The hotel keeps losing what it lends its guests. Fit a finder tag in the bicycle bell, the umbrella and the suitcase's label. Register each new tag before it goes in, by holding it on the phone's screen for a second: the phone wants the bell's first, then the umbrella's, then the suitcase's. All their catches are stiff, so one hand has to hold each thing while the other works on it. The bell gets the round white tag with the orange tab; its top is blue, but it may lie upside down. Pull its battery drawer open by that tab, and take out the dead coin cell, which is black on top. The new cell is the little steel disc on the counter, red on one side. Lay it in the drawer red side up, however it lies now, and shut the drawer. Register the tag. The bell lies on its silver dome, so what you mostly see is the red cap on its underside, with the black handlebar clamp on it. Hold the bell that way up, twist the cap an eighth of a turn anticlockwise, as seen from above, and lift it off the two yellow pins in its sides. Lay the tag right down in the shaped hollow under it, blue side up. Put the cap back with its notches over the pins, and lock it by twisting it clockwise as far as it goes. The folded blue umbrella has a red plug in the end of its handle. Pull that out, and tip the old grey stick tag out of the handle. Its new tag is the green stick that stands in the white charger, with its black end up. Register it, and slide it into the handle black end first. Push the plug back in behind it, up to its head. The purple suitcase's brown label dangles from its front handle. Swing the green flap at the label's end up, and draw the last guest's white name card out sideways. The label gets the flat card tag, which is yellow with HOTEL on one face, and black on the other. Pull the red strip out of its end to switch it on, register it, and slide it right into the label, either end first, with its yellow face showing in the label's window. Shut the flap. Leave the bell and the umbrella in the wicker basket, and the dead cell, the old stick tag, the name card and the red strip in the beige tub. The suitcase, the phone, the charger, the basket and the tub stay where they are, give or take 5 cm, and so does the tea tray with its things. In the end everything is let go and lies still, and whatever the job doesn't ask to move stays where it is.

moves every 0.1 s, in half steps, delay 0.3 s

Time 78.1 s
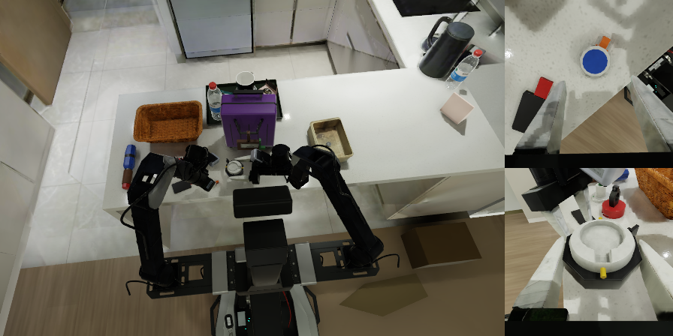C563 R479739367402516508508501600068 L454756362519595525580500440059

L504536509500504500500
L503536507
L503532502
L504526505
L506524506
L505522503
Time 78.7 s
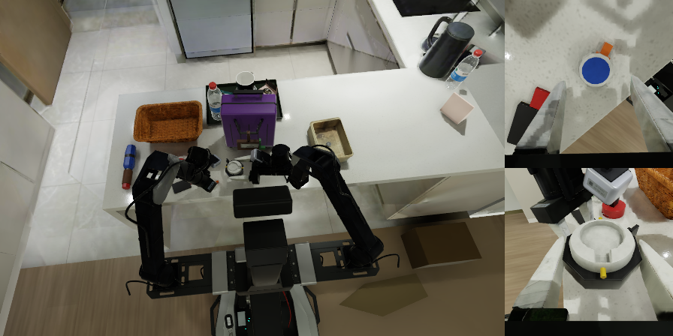C563 R479739367402516508508501600068 L454761363519595525579500439059

L503514499
L503512499
L503512502
L503516502
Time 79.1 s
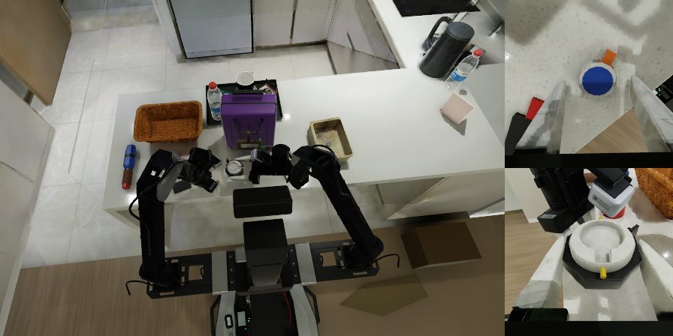C563 R479739367402516508508501600068 L455764364520595525579500439059

L503516502
L503510502500500500460
L502506501500500500460
L502502501500500500460
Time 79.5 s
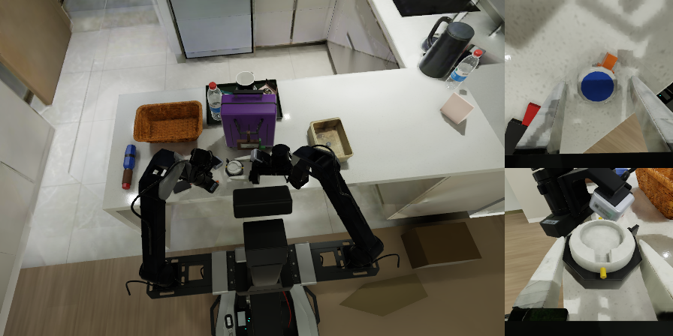C563 R479739367402516508508501600068 L456767364520595525579500439059

L502502501500500500465
L500502500500500500465
L500502500500500500465
hold
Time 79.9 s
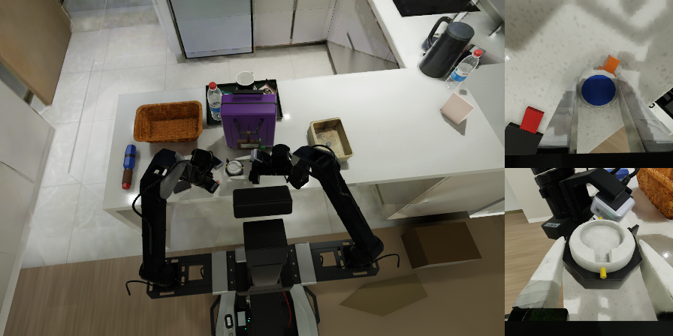C563 R479739367402516508508501600068 L456767365520595525579500438035

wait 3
L502484501
L501468503
L506444499500504500490
L512422500504506498490
L529396492507512497490
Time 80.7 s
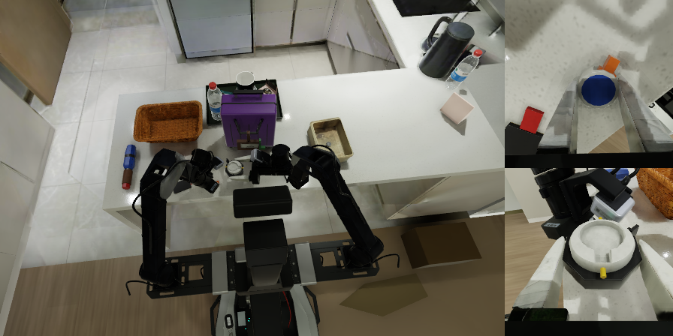C563 R479739367402516508508501600068 L456767364519595524579499438035

L542380479504518498490
L550370473502524497490
L552366474502524497490
L562382504501530498490
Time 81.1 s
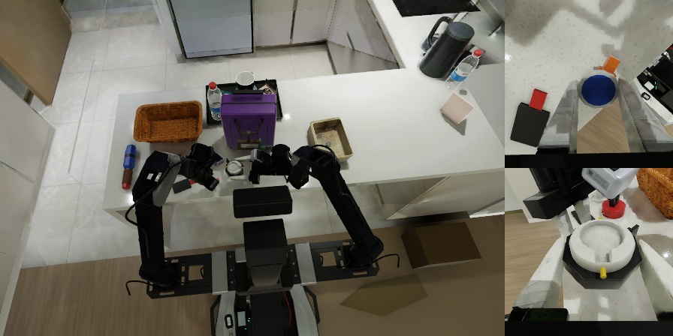C563 R479739367402516508508501600068 L459754361520595522576498435035

L574398533501538498490
L570436558500534496490
L557466560499528497490
L529498540501514498490
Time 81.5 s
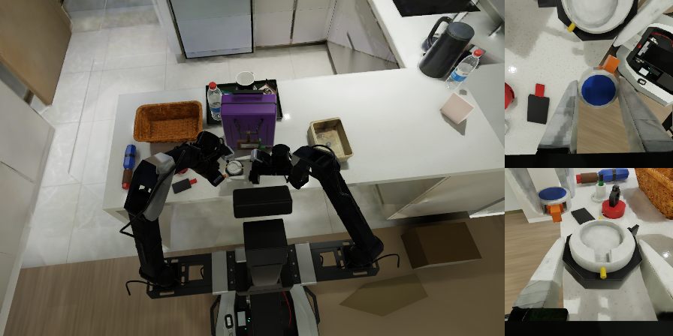C563 R479739367402516508508501600068 L469731358525596516562497421036

L508518517
L497514498
L495502497
L499492502
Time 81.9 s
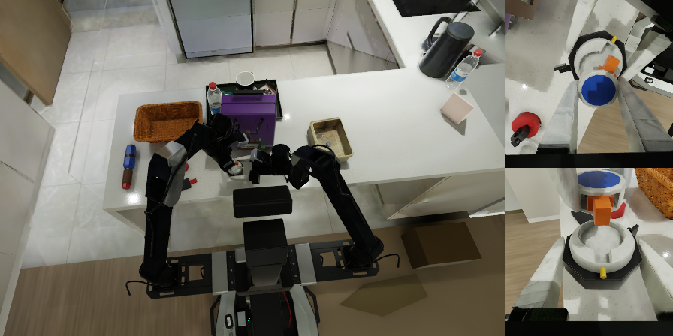C563 R479739367402516508508501600068 L478728367528595512549496413036

L499492502
L499492502
L499492502
L499492502
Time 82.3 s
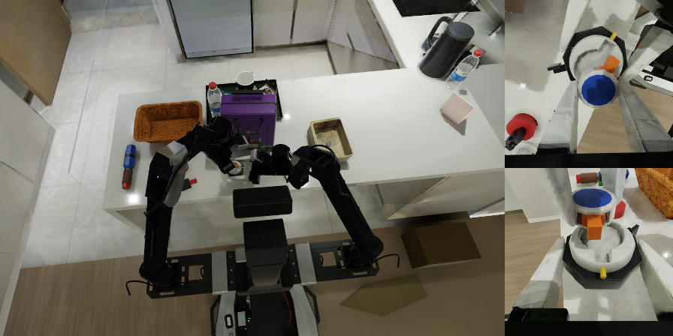C563 R479739367402516508508501600068 L478730366528596510549495413036

L500496500
hold
hold
hold
hold
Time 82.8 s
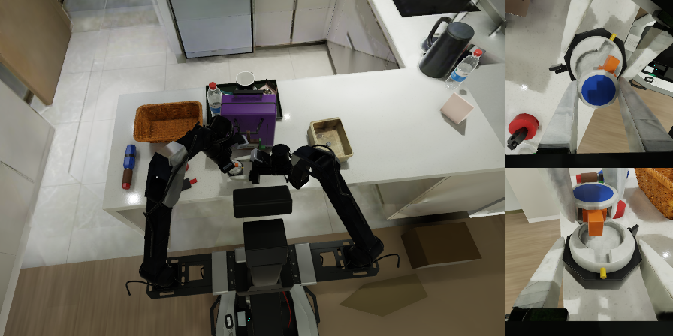C563 R479739367402516508508501600068 L478729367528595511548496413036

L503506502500504500490
L507510504500506500490
L510512506500506500490
L508510505
L508512505502506501490
L509512508502508501490
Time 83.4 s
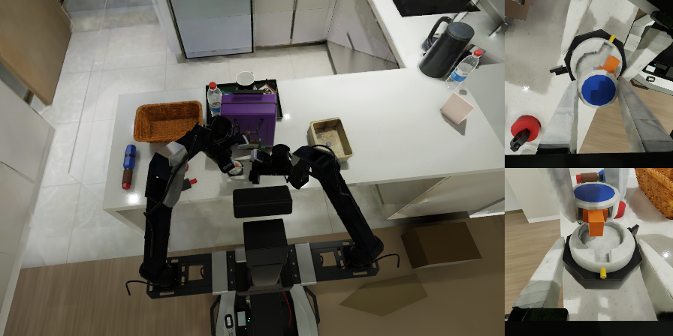C563 R479739367402516508508501600068 L479729367529595511546496411036

L509512508502506501490
L507510504
L504506500
L504502500
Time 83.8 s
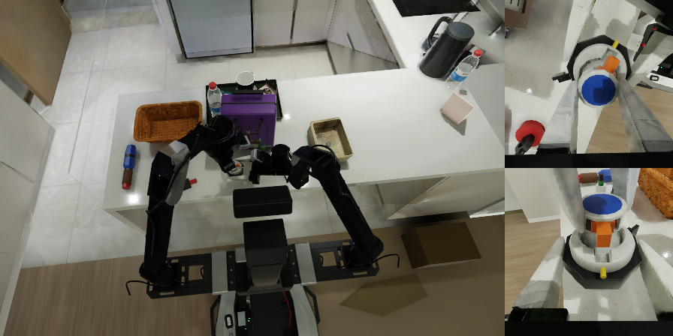C563 R479739367402516508508501600068 L479731368529595511543497410036

L504502500
hold
hold
hold
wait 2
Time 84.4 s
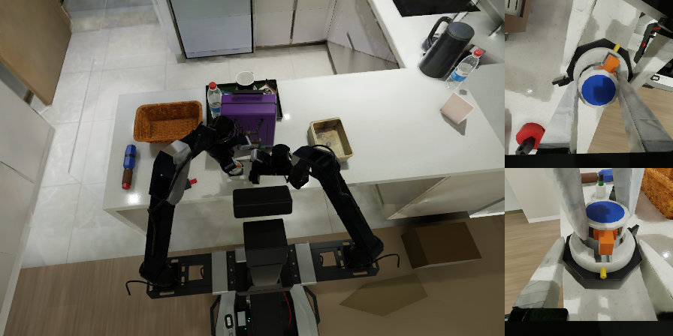C563 R479739367402516508508501600068 L480732369529595510542497410036

hold
L499506497
L498510496
L496514495
L497518493
L498510496
R498496499 L498506496
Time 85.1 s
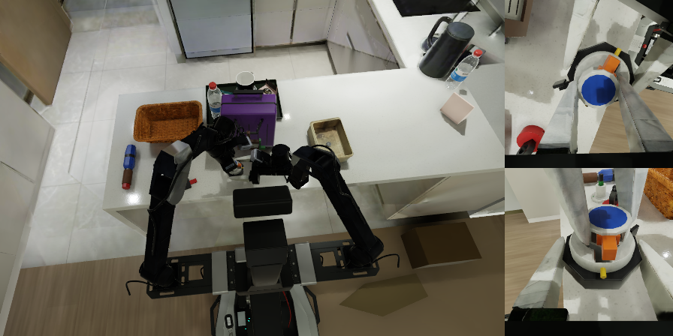C563 R479739368402516508508501600068 L481733369529595511542498409036

R498494499 L498504496
R500494500 L498504496
R500494500 L498504496
R500494500 L498502496
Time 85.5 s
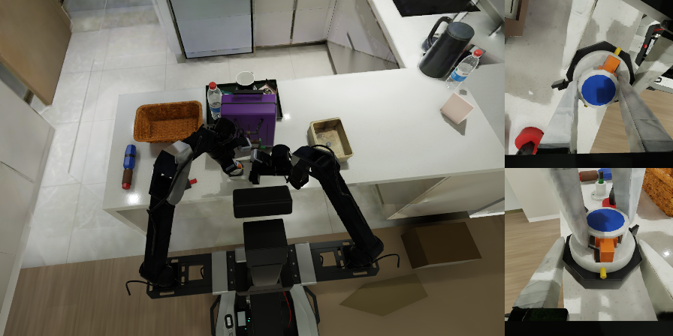C563 R479740368402517508508501600068 L481734369529595511542498409036

hold
hold
hold
L498502499499500502517
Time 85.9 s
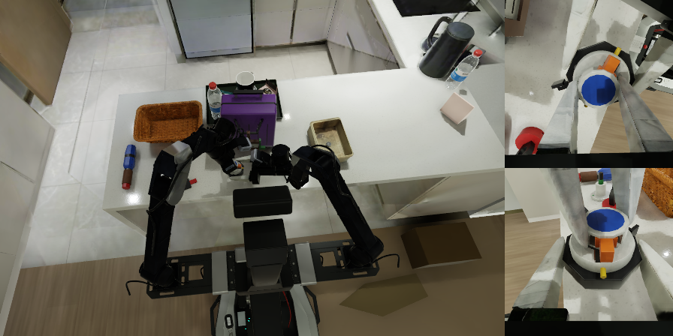C563 R479739368402517508508501600068 L481734369530595512542498409036

L498502499499500502517
L498502499499500502515
hold
hold
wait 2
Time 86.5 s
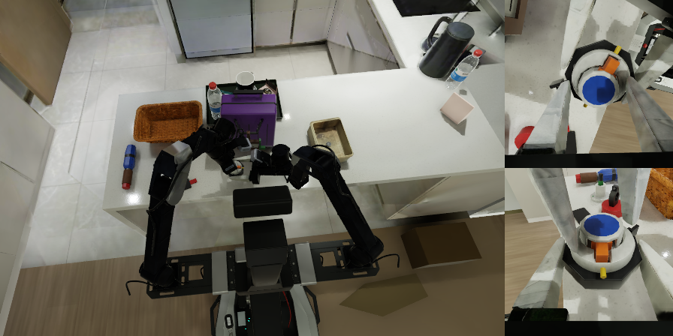C563 R479739368402516508508501600068 L480734368529595511542498409051

L496476502
L492452502
L473444509504478498500
R500506500 L457448515507458497500
R500506500 L437476521506440499492
R500506500 L428506521504430500492
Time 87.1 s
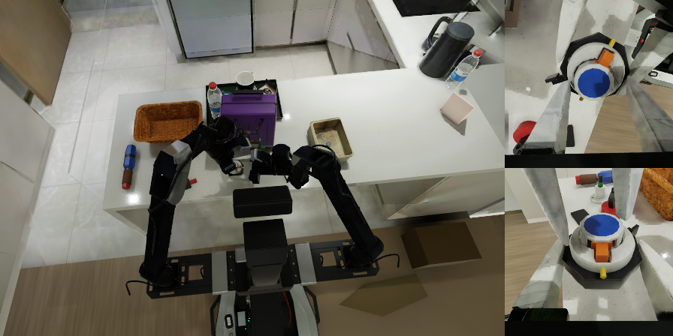C563 R479738368402516508508500600068 L479731367527596509544496410051

R498506499 L425522521504426500491
R498506499 L425526517504426500495
R500502500 L425524517504426500500
L425520517504426500500
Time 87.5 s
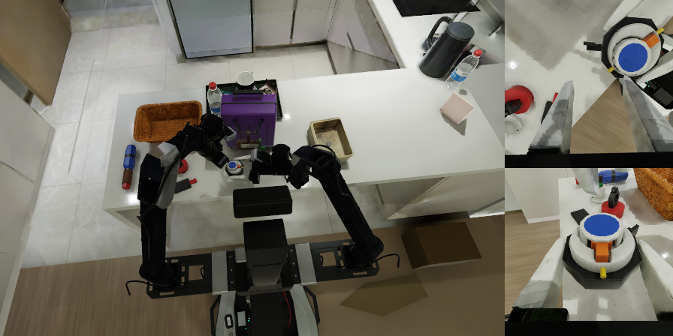C563 R479738368402516508508500600068 L468728371520595522577498437043

L426522519504424500500
L426526519504424500500
L427524522504426500500
L427524522502426501500
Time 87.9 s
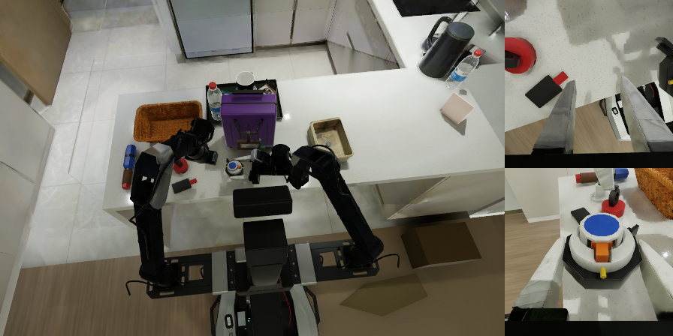C563 R479739368402516508508501600068 L454734374505595531599500485040

L427522522502426501500
L426522524504426500500
L432520521504434500500
L439518518504440500500
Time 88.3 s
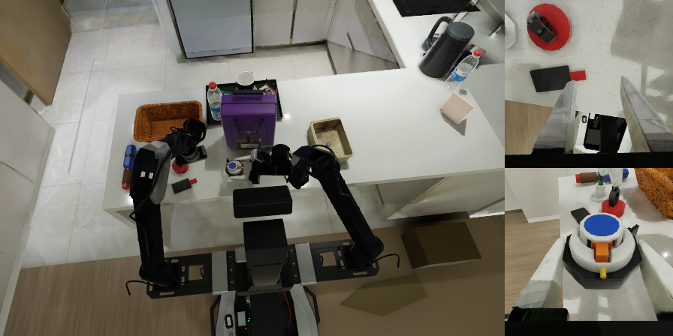C563 R479739368402516508508501600068 L440739378487595530592501538040

L457514515504458500500
L471512515503476499500
L484512511503490499500
L490514508
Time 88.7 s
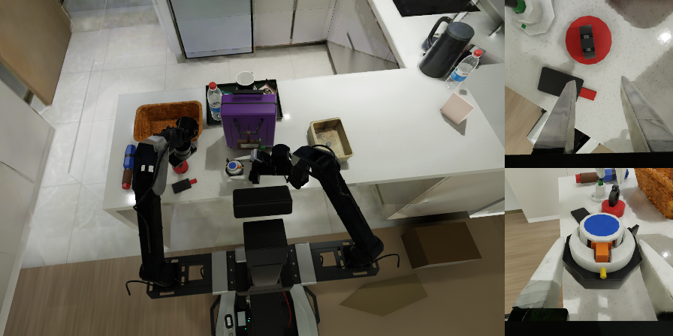C563 R479739368402516508508501600068 L427744381475594523567500574040

L494508506
L496502502
L496498502
L496496502
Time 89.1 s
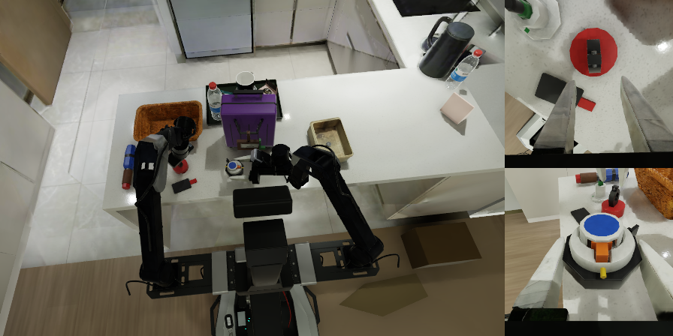C563 R479739368402516508508501600068 L425747382473594521562500579040

L496496502
L498496503
hold
hold
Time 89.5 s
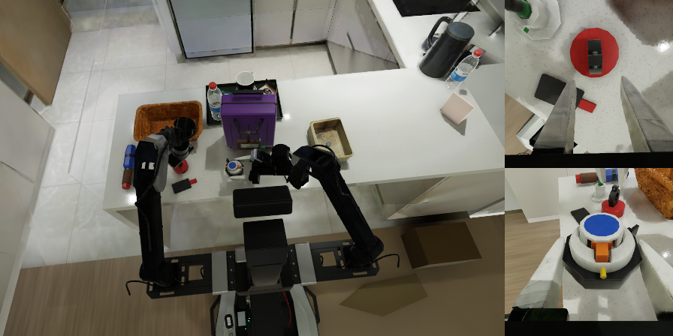C563 R479739368402516508508501600068 L425747382473594521561500579040

hold
L492518505
L486534510
L487532509
L489534502
L492528505
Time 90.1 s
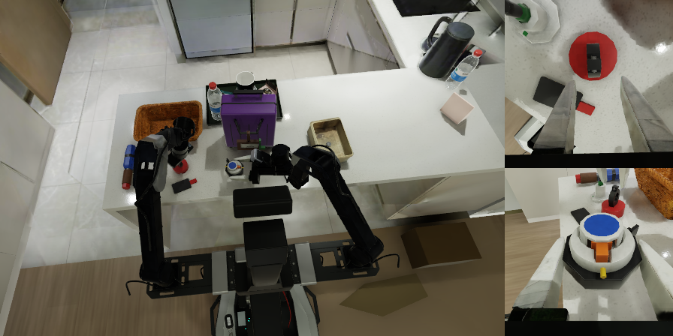C563 R479739368402516508508501600068 L424748383473593523561498579040

L494526506
L495522504
L497520501
L496518502
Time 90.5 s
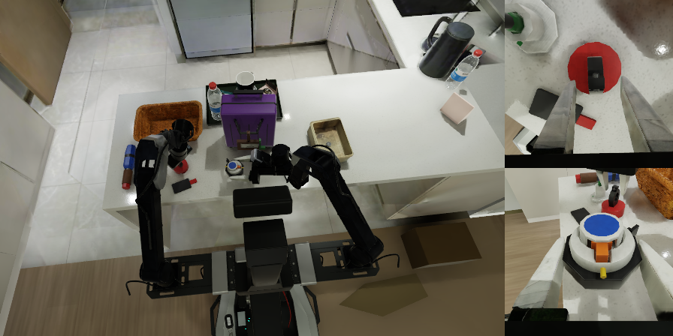C563 R479739368402516508508501600068 L421753385473593523561499579040

L496518502
L496518502
L497514501
L498508499498500499460
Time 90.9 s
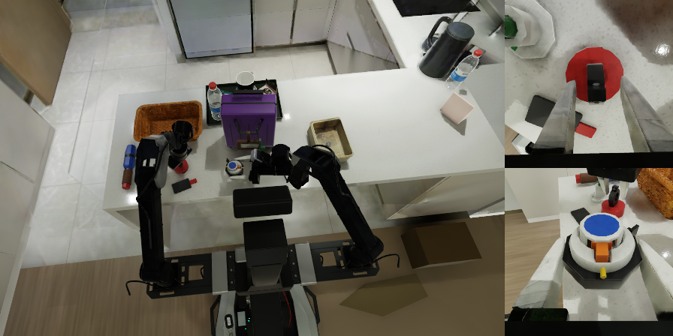C563 R479739368402516508508501600068 L421757386473593523561499579040

L501504498498500499460
L500502500500500500474
L500502500500500500487
L500502500500500500487
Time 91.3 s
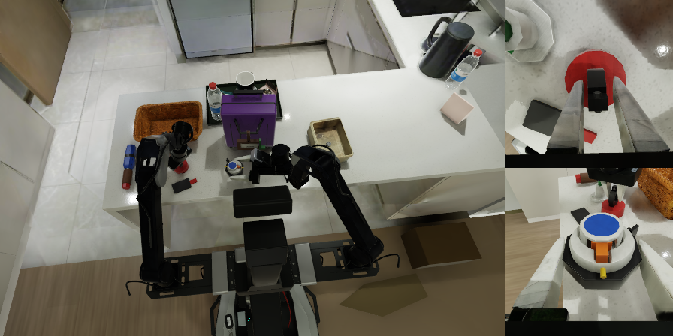C563 R479739368402516508508501600068 L420758386473594522561499579020

L500502500500500500487
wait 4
L502484501
L503466502
L509442501501504498490
L513422506506508499490
L540410497506532499490
L571410486503556499490
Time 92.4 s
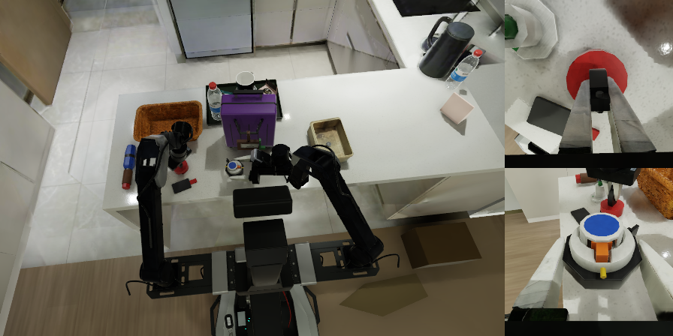C563 R479739368402516508508501600068 L420757385473594520561501579014

L592406478503570499490
L598402477504572498490
L596402476504572498490
L594406475503574499490
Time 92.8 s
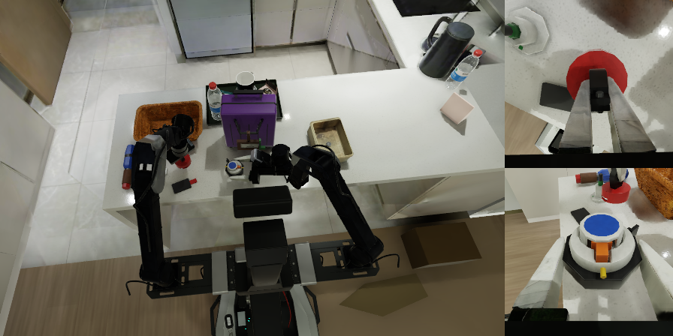C563 R479739368402516508508501600068 L428742384480594528580500560014

L598418477504574498490
L598432477504574498490
L597454474502574497490
L595468473501574498490
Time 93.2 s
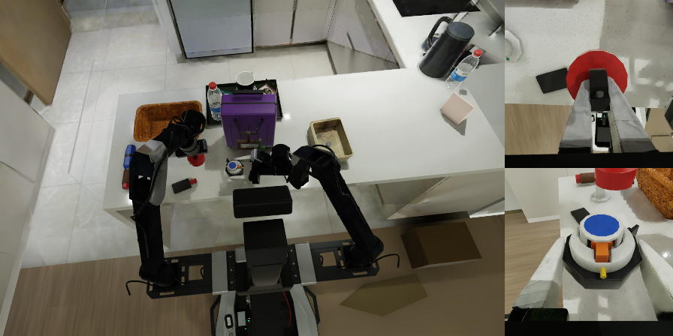C563 R479739368402516508508501600068 L447726379496594533599500512014

L594474472501574498490
L595476473501574498490
L589482476501566498490
L579486479501560498490
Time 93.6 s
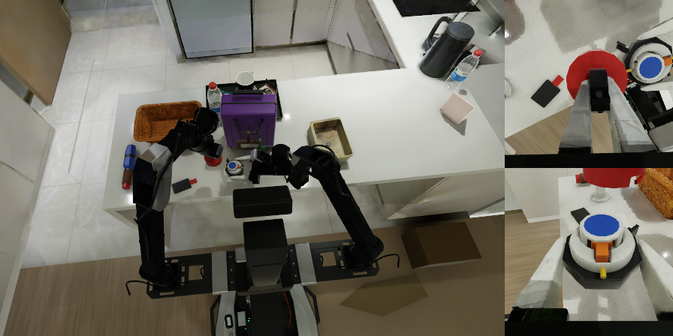C563 R479739368402516508508501600068 L465718374515594531592499460014

L549502486501536498490
L523518493501514498490
L506516494
L500504496
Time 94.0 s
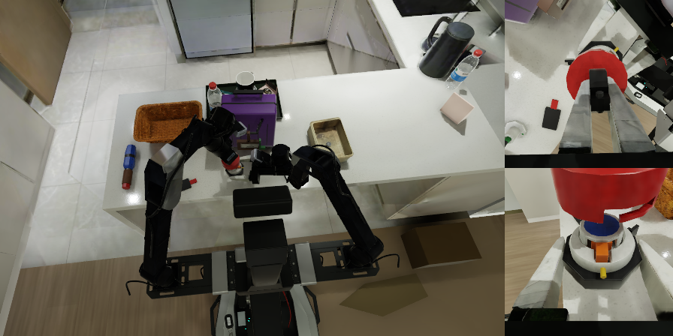C563 R479739368402516508508501600068 L481716369527594521566498425014

L501494498
L503492499
L503490499
L502492501
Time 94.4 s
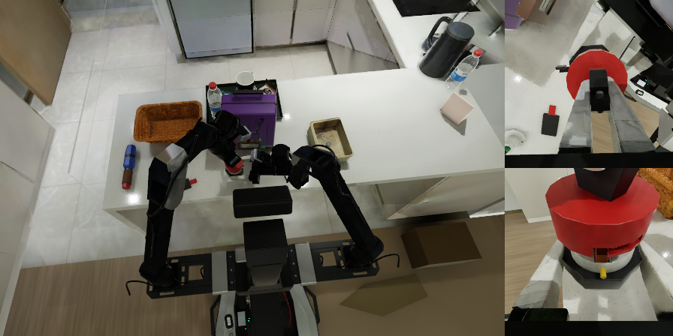C563 R479739368402516508508501600068 L482720368527594519563498423014

L500492500
L500494500
hold
hold
hold
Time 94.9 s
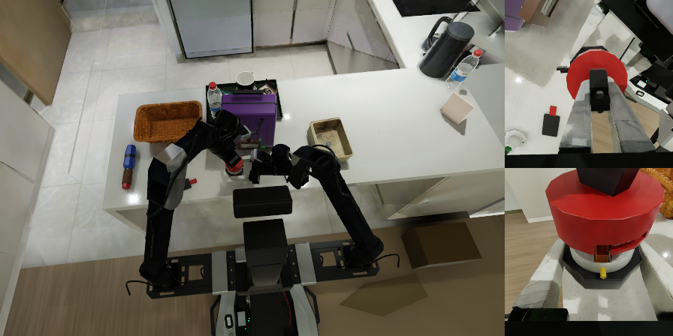C563 R479739368402516508508501600068 L482719368528594520563498422014

hold
L497506501
L494512501
L494516501
L492518502
L494514501
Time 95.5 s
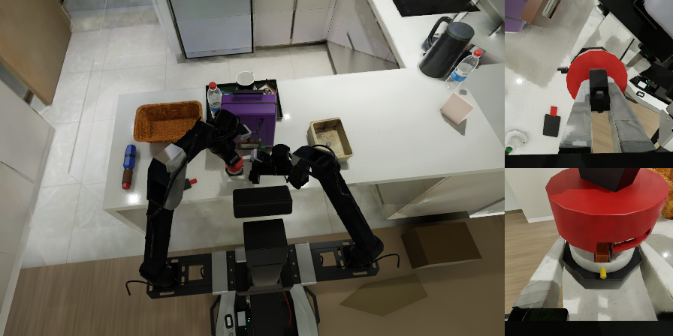C563 R479739368402516508508501600068 L482719369528594520563498422014

L496506500
hold
hold
hold
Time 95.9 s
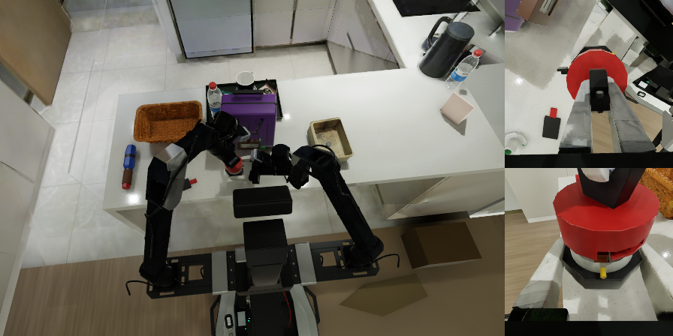C563 R479739368402516508508501600068 L482722369528594520563498422014

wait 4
L500508500
L502518501
L501524498
L501522498
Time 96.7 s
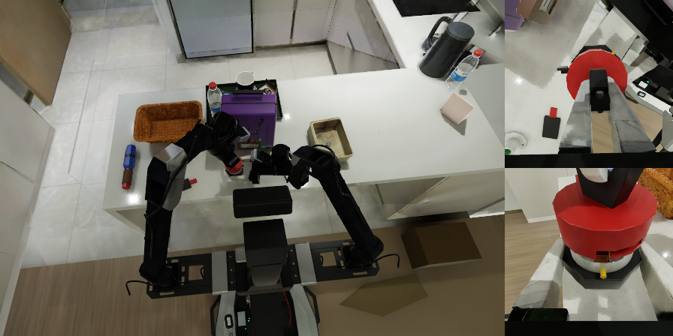C563 R479739368402516508508501600068 L481722369528594520563498422014

L501518498
L501516498
L501518498
L503518499497500501490
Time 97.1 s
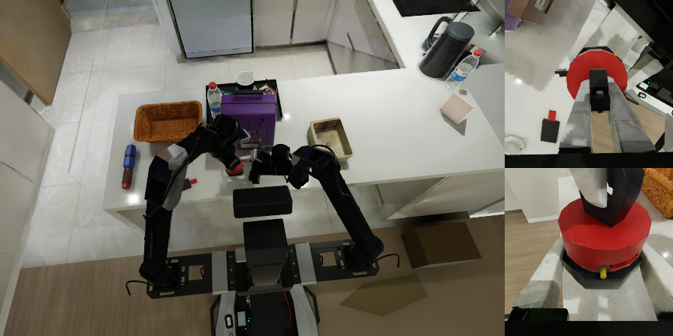C563 R479739368402516508508501600068 L482725369528594520563498422014

L501516498
L501512498
L501512498
L499512497
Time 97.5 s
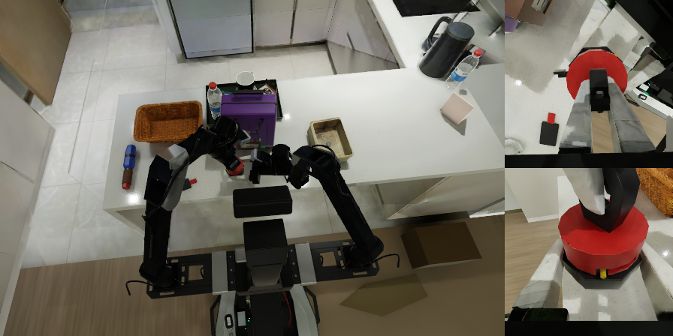C563 R479739368402517508509501600068 L482727369529593521563498422014

L499512497
L499512497
L499510497
L499508497
L501504498
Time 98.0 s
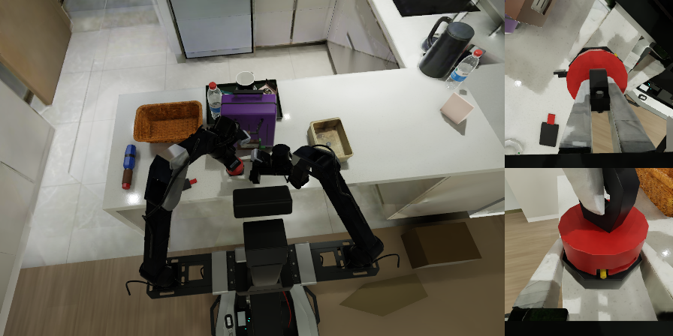C563 R479740368402517508509501600068 L482727369529593521563498422014

hold
hold
L498500499500520500490
L500498500500538500490
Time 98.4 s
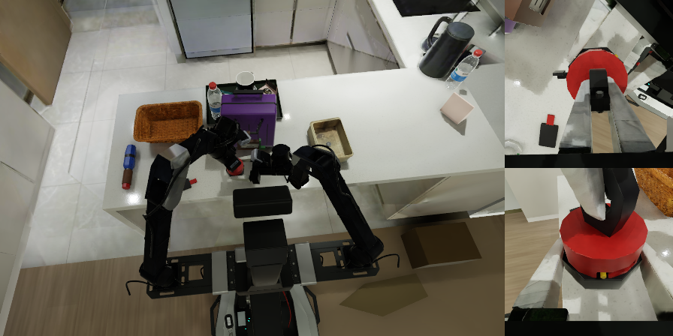C563 R479740368402517508509501600068 L482728369529594520563498422014

L497498501498548499490
L499500502498550499490
L499500502500550500490
L500500500500550500490
L500500500500552500490
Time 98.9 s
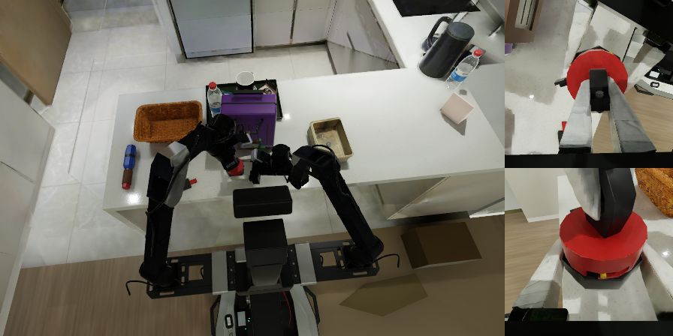C563 R479740368402517508509501600068 L482728369533593512539498408014

L499500502498552499490
L499500502498544499490
L499500502500536500490
L499500502500520500490
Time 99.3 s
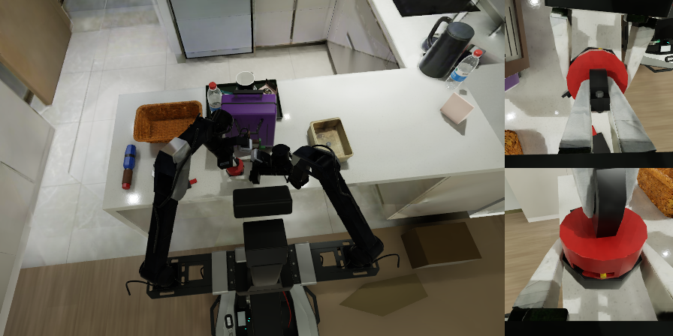C563 R479739368402517508508501600068 L482728368536593500502499400014

L498500499500510500490
hold
hold
hold
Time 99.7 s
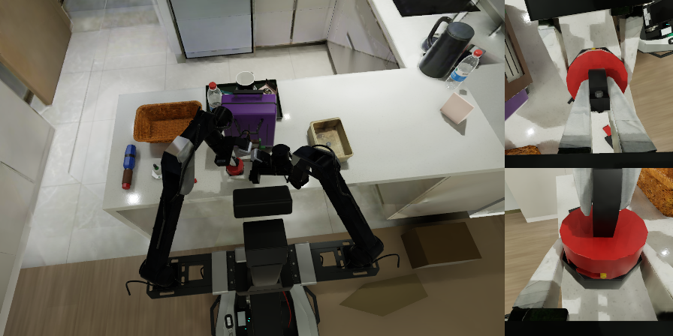C563 R479740368402517509509501600068 L482728369536593492484498401014

R499500497502498501528 L498498499
R501500498502498501528 L500496500502502501490
R502504501498502499523 L501496503
R504536500491504492505 L504486505505498496490
